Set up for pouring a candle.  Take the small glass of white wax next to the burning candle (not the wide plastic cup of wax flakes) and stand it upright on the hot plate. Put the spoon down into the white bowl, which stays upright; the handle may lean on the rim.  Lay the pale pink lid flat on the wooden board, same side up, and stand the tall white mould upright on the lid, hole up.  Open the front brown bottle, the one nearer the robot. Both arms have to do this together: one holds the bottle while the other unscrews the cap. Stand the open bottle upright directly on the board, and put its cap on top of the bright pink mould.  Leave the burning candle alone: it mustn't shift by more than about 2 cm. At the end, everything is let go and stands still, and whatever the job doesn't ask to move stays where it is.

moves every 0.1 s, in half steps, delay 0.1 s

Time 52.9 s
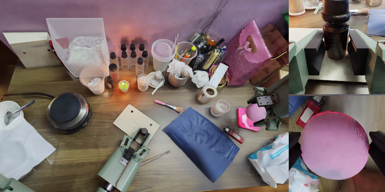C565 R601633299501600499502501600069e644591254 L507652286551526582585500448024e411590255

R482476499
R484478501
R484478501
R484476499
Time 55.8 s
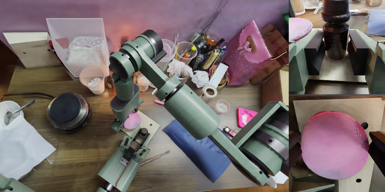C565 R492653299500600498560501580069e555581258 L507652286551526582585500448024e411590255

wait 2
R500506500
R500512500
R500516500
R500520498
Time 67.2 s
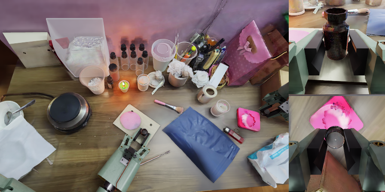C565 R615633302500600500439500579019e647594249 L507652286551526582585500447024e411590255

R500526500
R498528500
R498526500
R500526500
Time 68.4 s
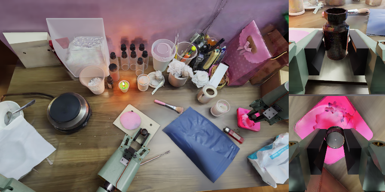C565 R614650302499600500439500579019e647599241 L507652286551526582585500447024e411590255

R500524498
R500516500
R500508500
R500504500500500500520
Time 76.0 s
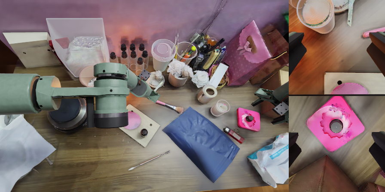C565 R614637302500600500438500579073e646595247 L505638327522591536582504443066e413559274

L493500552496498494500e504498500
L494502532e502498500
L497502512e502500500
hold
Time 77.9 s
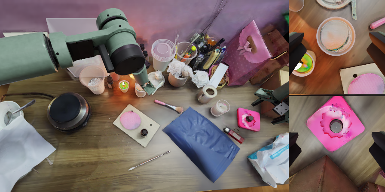C565 R614637302500600500438500579073e646595247 L503638330519597517569499427066e422552275

L500512502494500508500
L504516500490500509500
L506520500489500511500
L508522500494500508500
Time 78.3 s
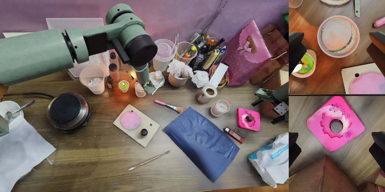C565 R614637302500600500438500579073e646595247 L503641331513598512569499427066e431551273

L508524498496500504500
L504524500
L504520500
L504512500500500500495
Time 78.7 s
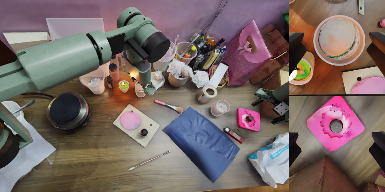C565 R614637302500600500438500579073e646595247 L503646331510599509569500427066e442551268

L502508500500500500495
L502504498500500500495
L500500500500500500490e498492504
L500500500500500500490
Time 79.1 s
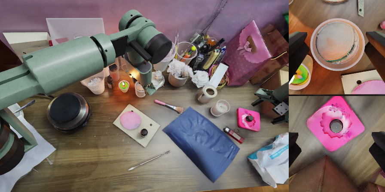C565 R614637302500600500438500579073e646595247 L504648331510599509569500427060e444551267

L498502500500500500490
L500500500500500500490
L500500500500500500490
L500500500500500500495
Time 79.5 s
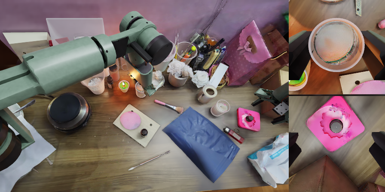C565 R614637302500600500438500579073e646595247 L504648331510599509568500427049e444550267

L500500500500500500495
L500496500500500500495
L500492500500500500505
L500482500
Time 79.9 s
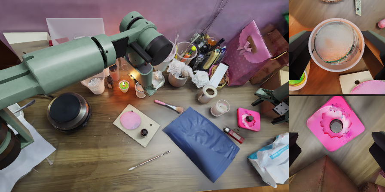C565 R614637302500600500438500579073e646595247 L505647330510599509568499427049e444550267

L500474500
L498474496
L496476492
L495476490
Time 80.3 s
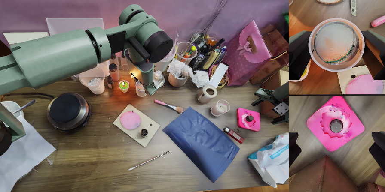C565 R614637302500600500438500579073e646595247 L505643329510599509568499427049e440548270

L495476488e467476520
L495478488e469474518
L493478488
L495478486
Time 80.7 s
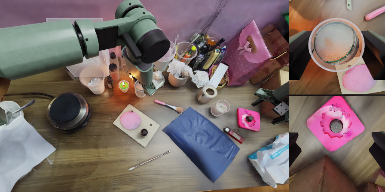C565 R614637302500600500438500579073e646595247 L504638326510599509568499427049e433544274

L495478488
L495478488
L495478486
L495478486
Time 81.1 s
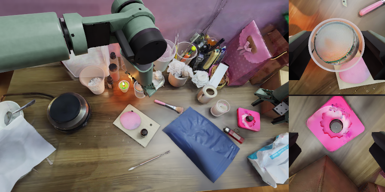C565 R614637302500600500438500579073e646595247 L503633323510599509568499427049e429542276

L495478488
L495478488
L497478486
L495478486
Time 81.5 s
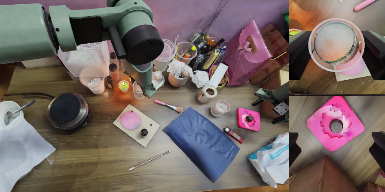C565 R614637302500600500438500579073e646595247 L502629320510599509568499427049e425539278

L495478486
L495478486e486476507
L497478486e488476507
L495476488
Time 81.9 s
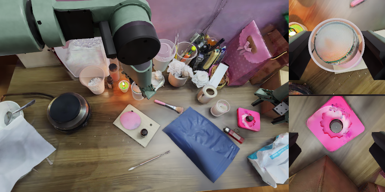C565 R614637302500600500438500579073e646595247 L501624317510599509568500427049e422536279

L495478486
L497482488
L496486492
L498492496
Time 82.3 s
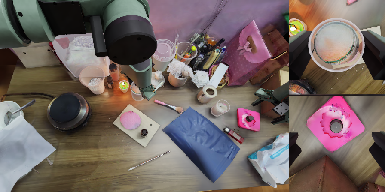C565 R614637302500600500438500579073e646595247 L501620315510599509568500427049e420533280

hold
hold
hold
L486504497498502500500e484504503
L450510495496508500500e446516507
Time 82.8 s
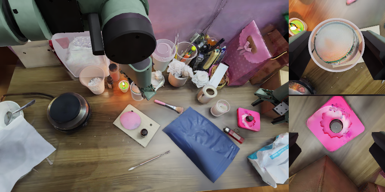C565 R614637302500600500438500579073e646595247 L501619314510599509568500427049e418533280

L404512495494516498500e397528511
L362516489494520498500e354538505
L335516484496522498500e330540491
L323512477500526498500e319538473
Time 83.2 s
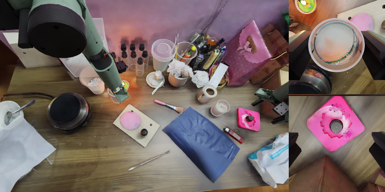C565 R614637302500600500438500579073e646595247 L479621312513599504557496418049e396538280

L323504469502524500500e326532457
L340498466504520502500e348522448
L373496470506516502500e380512450
L423498480504508502500e428506466
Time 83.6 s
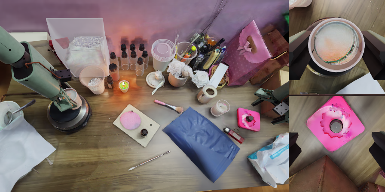C565 R614637302500600500438500579073e646595247 L444621305513599504542498409049e364544273

L468500492e471502486
L494500500
hold
hold
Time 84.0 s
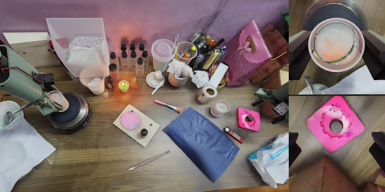C565 R614637302500600500438500579073e646595247 L437621304512599505540499408049e357545269

hold
L498504500
L496510500
L498516502
L498522502
L498520500
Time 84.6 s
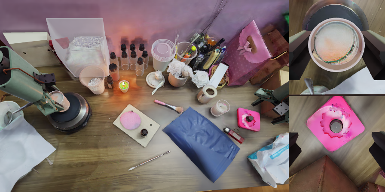C565 R614637302500600500438500579073e646595247 L437623304513599505540500408049e356545269

L498518500
L500512500
L500506500
L500504500500500500521
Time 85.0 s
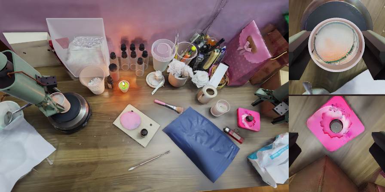C565 R614637302500600500438500579073e646595247 L437626304512599505540500408049e356547269

L500502500500500500521
L500500500500500500517
hold
hold
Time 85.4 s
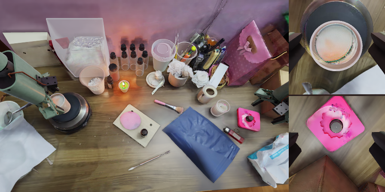C565 R614637302500600500438500579073e646595247 L437626304512599505540500408069e356547269

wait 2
L498494500
L498486498
L498478498
L498474500
L496474500
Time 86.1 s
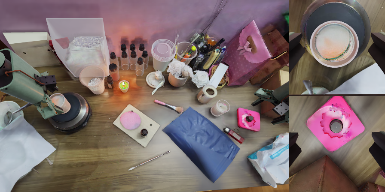C565 R614637302500600500438500579073e646595247 L437624304513599505540500408069e356546269

L496472498
L496472498
L498472500
L496472500
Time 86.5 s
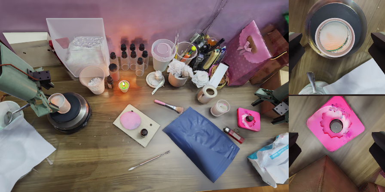C565 R614637302500600500438500579073e646595247 L436618304513599505540500408069e355543269

L496472500
L498478500
L498482498
L498490498
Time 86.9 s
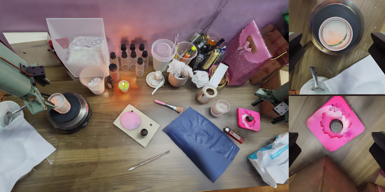C565 R614637302500600500438500579073e646595247 L436613303513599505540500408069e355540269

hold
hold
hold
R486502507500492502500e493498510
R447506525498472504500e476490533
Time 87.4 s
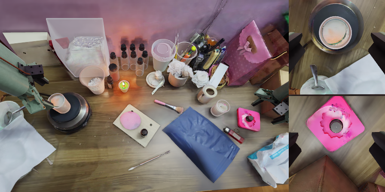C565 R614637302500600499437500578073e645595248 L435612303513599505540500408069e355540270

R401508547498448504500e457480560
R372506566500432506500e440468581
R364502571502424504500e433456587
R372496572502426500500e431446589
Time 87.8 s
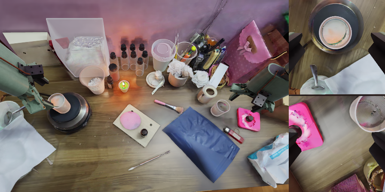C565 R594639312497600497411499546073e637590260 L435612303513599505540500408069e355540269

R394490567504434496500e436440579
R423488556506450496500e451448560
R456492536504472496500e470466537
R483494515500490498500e485484515
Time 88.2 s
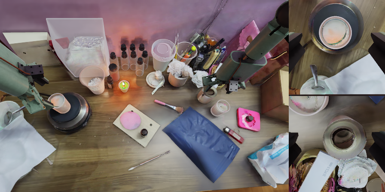C565 R574638325500600499400500505073e626580274 L435612303513599505540500408069e355540269

R496498504
hold
hold
hold
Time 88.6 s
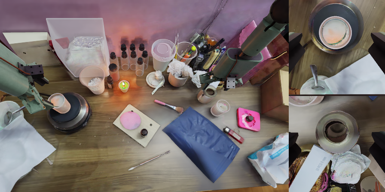C565 R573638326500600499400500502073e624578276 L435612303513599505540500408069e355540269

R500506500
R498514500
R496520500
R496524500
R498526500
R498526500e491520486
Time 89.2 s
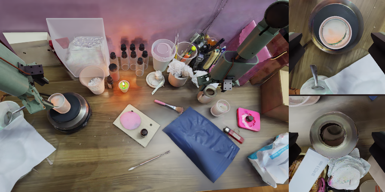C565 R572641326500600499400500502073e624580275 L435612303513599505540500408069e355540269

R500524500e491520486
R498524498
R500516500500500500495
R500508500500500500495
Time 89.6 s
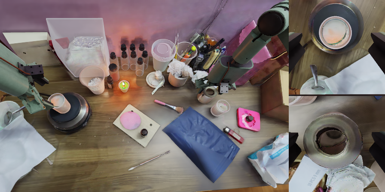C565 R572646326500600499400500502073e622582273 L435612303513599505540500408069e355540269

R500502500500500500495
R500500500500500500490
R500500500500500500490
R500500500500500500490
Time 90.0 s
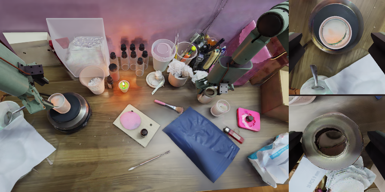C565 R572647326500600499400500502062e622583273 L435612303513599505540500408069e355540269

R500500500500500500490
R500502500500500500490
R500500500500500500495
R500500500500500500495
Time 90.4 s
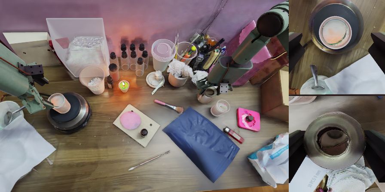C565 R572647326500600499400500502057e622583273 L435612303513599505540500408069e355540269

R500498500500500500495
R500492500500500500505
R500484500
R500478500
R500474500
